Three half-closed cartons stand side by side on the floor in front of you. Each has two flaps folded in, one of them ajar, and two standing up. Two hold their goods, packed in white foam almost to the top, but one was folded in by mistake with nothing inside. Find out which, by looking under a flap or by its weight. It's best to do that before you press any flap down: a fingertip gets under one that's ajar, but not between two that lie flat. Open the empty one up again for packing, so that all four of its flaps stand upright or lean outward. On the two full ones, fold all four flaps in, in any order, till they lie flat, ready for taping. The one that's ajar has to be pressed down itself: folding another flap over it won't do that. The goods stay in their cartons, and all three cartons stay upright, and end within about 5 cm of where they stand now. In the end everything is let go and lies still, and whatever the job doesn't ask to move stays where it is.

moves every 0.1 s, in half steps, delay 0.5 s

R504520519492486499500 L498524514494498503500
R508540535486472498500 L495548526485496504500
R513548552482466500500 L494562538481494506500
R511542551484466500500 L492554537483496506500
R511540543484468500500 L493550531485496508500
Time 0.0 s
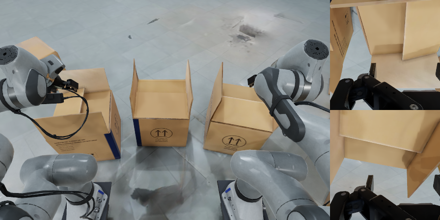C550 R609655415501586551400502499088e593615264 L392659411501588547400502496087e410615262

R511544543484468500500 L493554531485496506500
R511544545484468498500 L492556535483494506500
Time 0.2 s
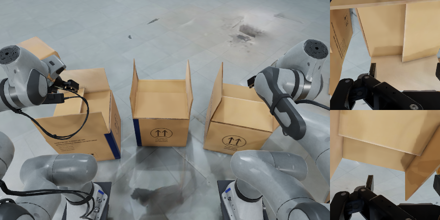C550 R610659417497589546401503488088e596610269 L392664413499591542400501495087e410610266

R509542545482468500500 L492554535483494506500
R511542545482468500500 L494552536483496508500
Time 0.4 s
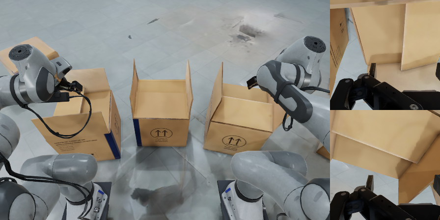C550 R611665424491592538404502473088e602602280 L391672417496594535400498494087e410603276

R511542545482466500500 L494552534485496506500
R511544545484466500500 L490554533485496506500
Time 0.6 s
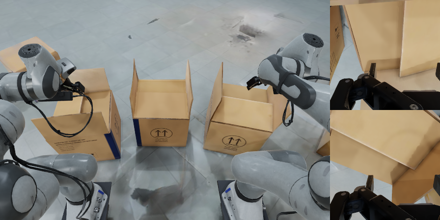C550 R612669427488594533407501464088e605598287 L391677419494595530400496493087e410599282

R511542545484468500500 L492554535483496506500
R513542546484468500500 L494554536483496508500
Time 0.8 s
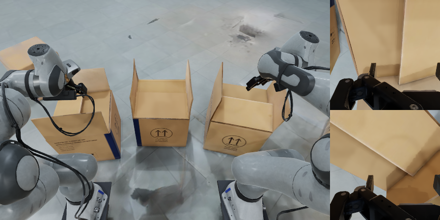C550 R613674431485596525412499453088e607594297 L390683423491597524401493491087e410594291

R511542545482468500500 L494554536483496508500
R511544547482468500500 L493554531483494506500
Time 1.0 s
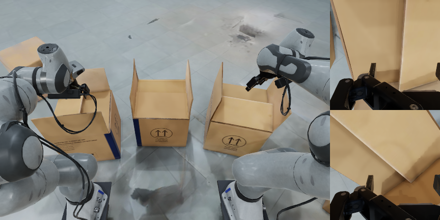C550 R614679436483597516419496442088e608591308 L390689426489598518401490490087e410591300

R511542547484468500500 L492552533483494506500
R511542545484468500500 L496528522489498505500
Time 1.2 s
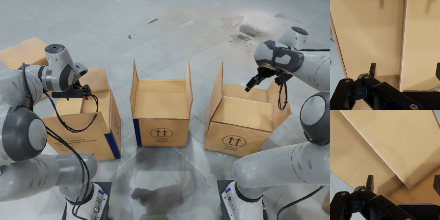C550 R615684440482598508426492433088e607589320 L389695429487598512401488489087e410589310

R513542544482468500500 L499506508
R512538541484470498500 L498492496
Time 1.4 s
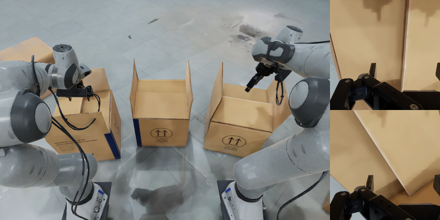C550 R617690446482598497437486423088e603589335 L388702433483599504402484489087e409588323

R508532537488476499500 L498496496
R505522527490482501500
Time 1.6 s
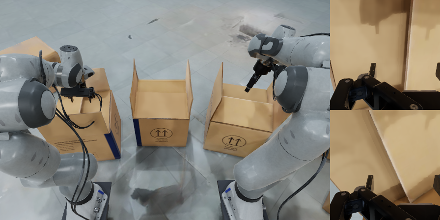C550 R617694449483598491445483419088e600590345 L388707435482598499402482488087e409588329

R506508515494490501500
R506508515496492502500
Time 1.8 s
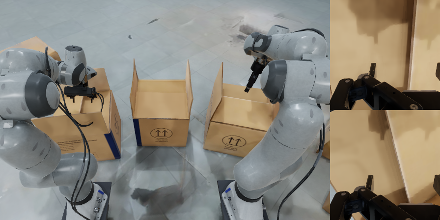C550 R619699453485597483455478414088e595594356 L388708437481598497403481488087e408588333

R501510512496490502500
R502516514494490499500
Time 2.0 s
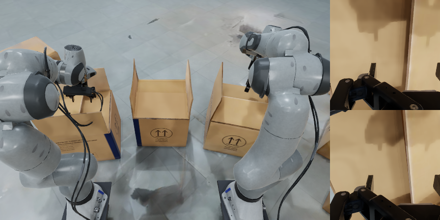C550 R619704458488596476464473411088e592599366 L387708436481598497403481488087e408588332

R502514514494492499500
R503508512496492500500
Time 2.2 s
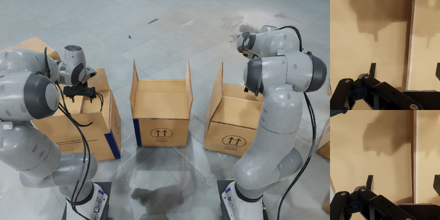C550 R620705460489596473468471410088e592601369 L388708437481598497403481488087e408588332

R505506511496492502500
R505510511496492500500
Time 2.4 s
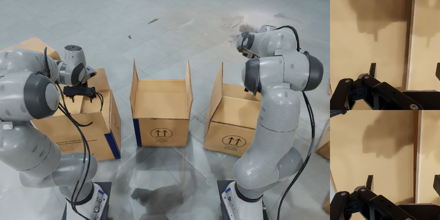C550 R620706460489595472470470409088e591602371 L388707437481598497403481488087e408588332

R503510510496494500500
R501502506
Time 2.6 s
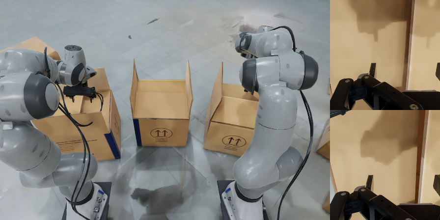C550 R621708462491595469474468409088e591604375 L387707437481598497403481488087e408588332

hold
hold
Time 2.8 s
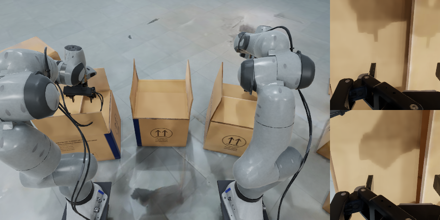C550 R621708463491594468476467409088e591606376 L387707437481598497403481488087e408588332

hold
hold
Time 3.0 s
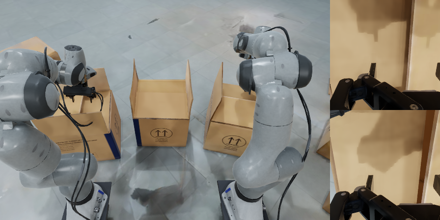C550 R621710464492594467478466409088e591607378 L387707437481598497403481488087e408588332

hold
hold
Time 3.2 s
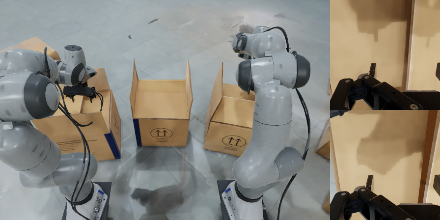C550 R621709464492594467478466409088e591607378 L387707437481598497403481488087e408588332

hold
hold
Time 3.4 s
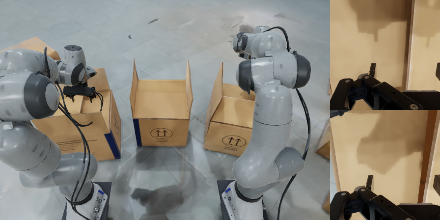C550 R621709463492593465478464409088e591607378 L387708437482598497402482488087e408588332

R493506473488500503500 L484520498503500490500
R488510444475500505500 L466538496504500482500
R487514436471500507500 L458556495504500480500
R486514442473500507500 L470556499502500482500
R486512442475500507500 L494556501502500484500
R486512442475500505500 L496556502503500486500
R489512451486500502500 L502544502503500492500
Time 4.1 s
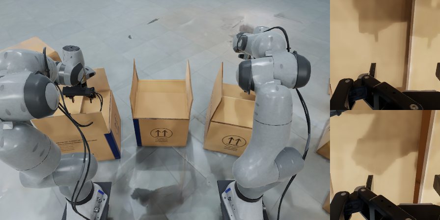C550 R619710456489589456479454414088e591608379 L383712436489599499401489488087e407588334

R490514459 L500532502
R490508461 L498512500
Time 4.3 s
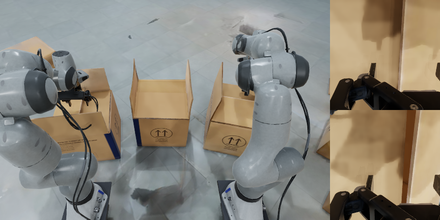C550 R618711451487585449480447417088e591609380 L381717436494600499401493488087e406589337

R488504459 L498504500
R492494467 L502478484498500500500
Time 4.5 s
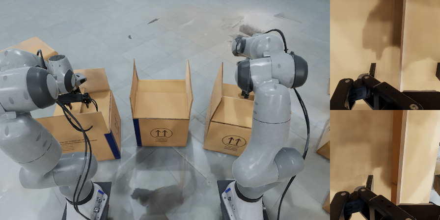C550 R616713443485579440482438423088e591610381 L381724436499600500401499488087e404590342

R493486469 L504454466496500500500
R496488481 L501456470
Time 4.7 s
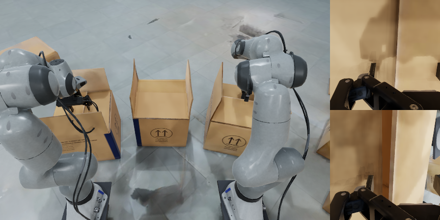C550 R615714439485578439482438424088e591608379 L381726436500600500401500487087e404590343

R496474477 L501460470496500502500
R495460475 L504460466494500501500
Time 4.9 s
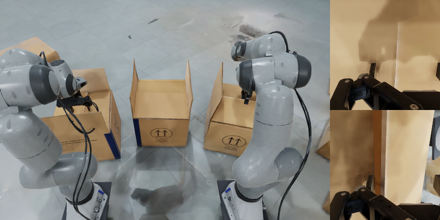C550 R614714436485578440482438424088e591606377 L381726436500600500401500487088e404590343

R489430457 L507436456494500499500
R484420440 L507432452494500499500
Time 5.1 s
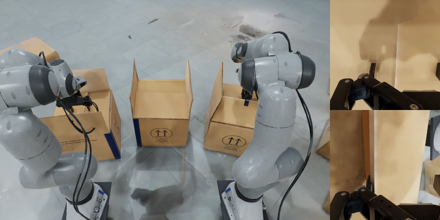C550 R614712433485579440482438424088e591604374 L381722433501600498401501488088e405589339

R484430428 L506430446492500499500
R482442424502500498500 L506418440492500501500
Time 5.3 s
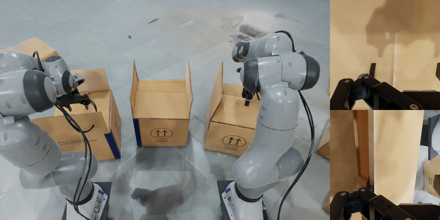C550 R614711432485579440482438424088e592602371 L381718430501600497401500488088e406588334

R483464430504500498500 L506418444492498501500
R483476436506500499500 L505434454494498501500
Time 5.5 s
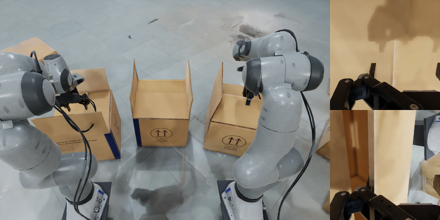C550 R613703428485578440482438424088e593598365 L382711426501600495401500488088e407588328

R486484442506502499500 L504450464494500499500
R490492463 L501466476
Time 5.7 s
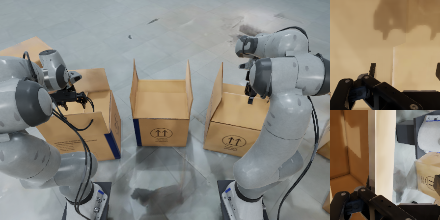C550 R611693419486579440482438423088e596593353 L383702419502600491401501488088e408588317

R488498461506500499500 L501464468496500500500
R485502448508500497500 L505462458494500499500
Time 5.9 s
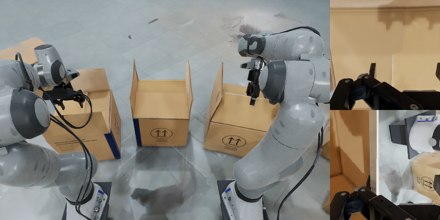C550 R609689412486580442482440422088e599590343 L384693413502599489401500488088e410589310

R481502432510500497500 L506450448494500501500
R483506430512500499500 L504464440496500502500
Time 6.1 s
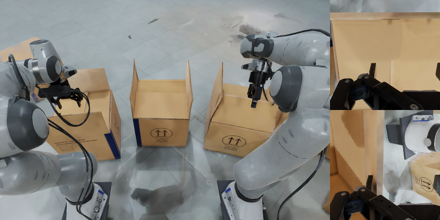C550 R608688407486581443481441421088e601589337 L385689411502599487401500487088e410589306

R485518436510500497500 L507486434494500499500
R484522440508500497500 L507496436
